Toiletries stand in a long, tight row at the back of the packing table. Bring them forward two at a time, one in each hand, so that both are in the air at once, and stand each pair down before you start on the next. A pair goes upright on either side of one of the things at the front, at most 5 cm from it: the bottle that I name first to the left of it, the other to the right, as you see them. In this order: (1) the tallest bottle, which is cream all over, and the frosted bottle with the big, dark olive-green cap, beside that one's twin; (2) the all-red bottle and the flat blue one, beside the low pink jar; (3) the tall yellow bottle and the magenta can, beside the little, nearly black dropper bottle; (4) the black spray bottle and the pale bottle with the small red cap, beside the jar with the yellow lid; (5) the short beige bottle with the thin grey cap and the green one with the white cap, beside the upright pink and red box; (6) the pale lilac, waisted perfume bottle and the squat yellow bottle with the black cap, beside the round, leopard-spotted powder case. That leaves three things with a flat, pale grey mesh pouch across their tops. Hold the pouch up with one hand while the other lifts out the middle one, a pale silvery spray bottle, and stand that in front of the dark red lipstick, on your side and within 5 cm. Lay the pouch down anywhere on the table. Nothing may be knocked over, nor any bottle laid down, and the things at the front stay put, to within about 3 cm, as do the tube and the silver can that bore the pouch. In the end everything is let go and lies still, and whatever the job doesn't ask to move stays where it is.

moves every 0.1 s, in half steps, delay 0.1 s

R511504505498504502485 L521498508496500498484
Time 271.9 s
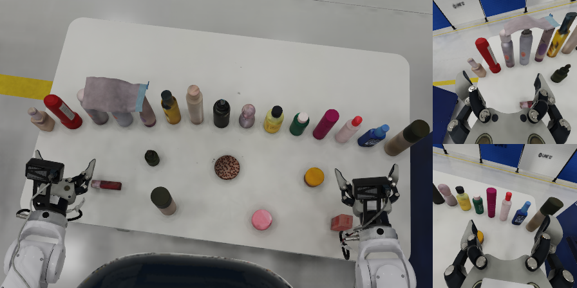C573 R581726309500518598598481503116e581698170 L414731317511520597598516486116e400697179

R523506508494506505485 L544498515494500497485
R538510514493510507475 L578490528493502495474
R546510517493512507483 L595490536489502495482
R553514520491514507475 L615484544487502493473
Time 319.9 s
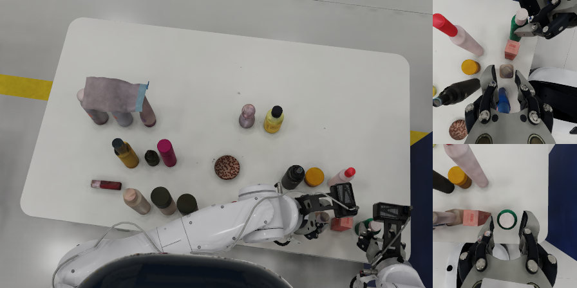C573 R590747276508574566599500487052e586688156 L560741281567574508512499401034e445689246

R483450474 L449452510500492500500
R473452495498500500500 L442456523500486500500
R457454527 L432466536500480500500
R445456548498498500500 L427472546500476500500
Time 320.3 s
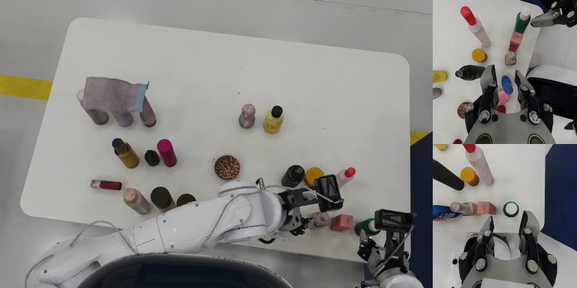C573 R587738272509575565599500487052e586685153 L549733284566574512519499402034e435690246

R430458572498496502500 L422482555498470500500
R423460589498494502500 L420488561498466500500
R417468606500494502505 L417498568498464502500
R416474614500494500505 L415502572500464502500
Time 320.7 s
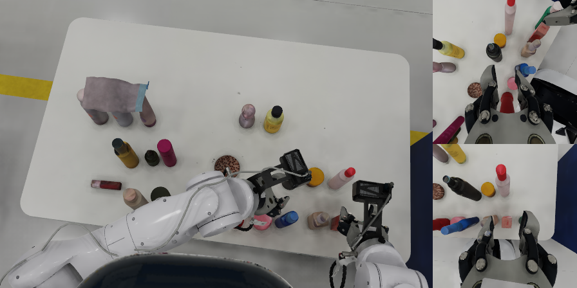C573 R575732283507578563599500488052e589692167 L536729293563574524537499407034e426691245

R412482618498492500506 L414508574500462502500
R413488622498492502500 L414512574498460500500
R419502622498492502500 L418514574498462500500
R422512617496492500500 L418516574498462502500
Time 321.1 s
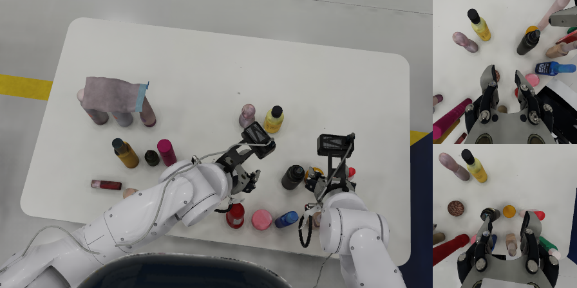C573 R557730308504579561600501493059e583700198 L517731310552575541563499422034e419692243

R429522608496490498500 L421518571498462502500e495508489
R433526604498490498500 L425520569498464502500e501508490
R444532593498492498500 L434520560498468500500
R451532582496492498500 L440518555498472500500
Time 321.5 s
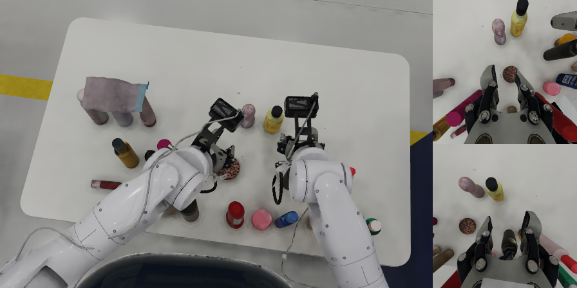C573 R543735329500580560600500499059e572700219 L502734324540576552580499440034e417692242

R463528564496492498500 L452514543498476500500
R469522550498494500500 L460512537500480500500
R485512526 L480504520500490500500
R495504509 L491502507
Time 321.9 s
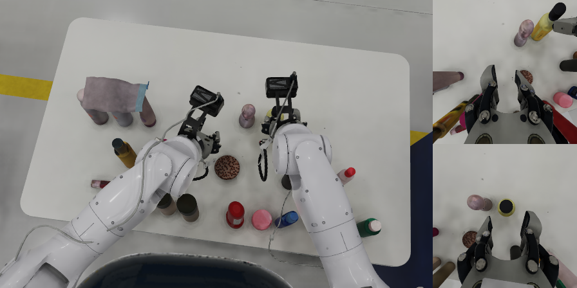C573 R536740341498581559600500504059e565697229 L494736332532576557588499453034e418692242

hold
hold
hold
R499512506
R499524512
